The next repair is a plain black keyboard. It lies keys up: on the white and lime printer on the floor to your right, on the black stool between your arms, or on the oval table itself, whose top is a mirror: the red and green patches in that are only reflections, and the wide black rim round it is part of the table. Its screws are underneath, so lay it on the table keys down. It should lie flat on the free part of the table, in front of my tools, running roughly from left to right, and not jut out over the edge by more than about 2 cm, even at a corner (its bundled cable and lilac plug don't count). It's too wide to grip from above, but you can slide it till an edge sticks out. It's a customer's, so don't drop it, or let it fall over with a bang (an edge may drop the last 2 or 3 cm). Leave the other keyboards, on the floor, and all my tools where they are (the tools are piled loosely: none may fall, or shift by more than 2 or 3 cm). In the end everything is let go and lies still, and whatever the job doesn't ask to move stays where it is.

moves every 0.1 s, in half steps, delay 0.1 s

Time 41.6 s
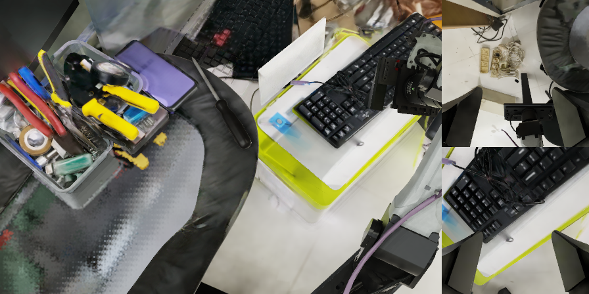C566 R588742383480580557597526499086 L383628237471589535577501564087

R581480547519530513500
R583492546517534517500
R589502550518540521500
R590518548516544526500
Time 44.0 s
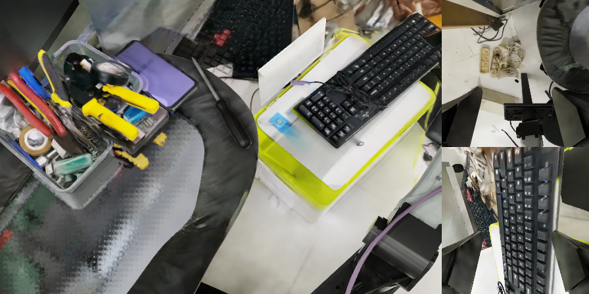C566 R624751419502560580540573445086 L383628237471589535577501564087

R515524508505506491500
R515524508505506491500
R515524508505504491500
R511522507504504492500
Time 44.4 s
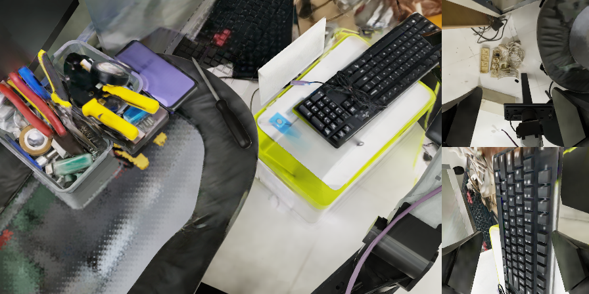C566 R625752420504559581539573445086 L383628237471589535577501564087

R509510505503502495500
R508498506503500495500
R508490509505500496500
R505492506
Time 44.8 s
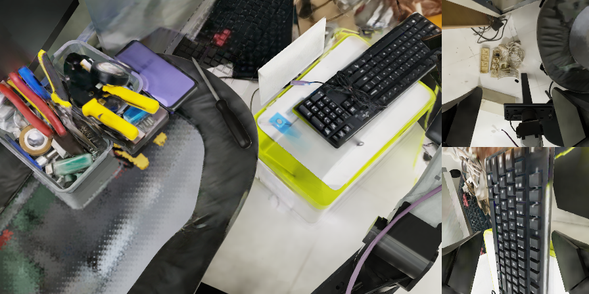C566 R625755420506559581540573444086 L383628237471589535577501564087

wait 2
R497502497
R497502497
R497502497
R497502497
R497502497
R497502497
R497502497
R497502497
R497502497
R497502497
hold
R497502497
hold
R497508497
R498514494
R496520493
R496524493498498501500
R498524491
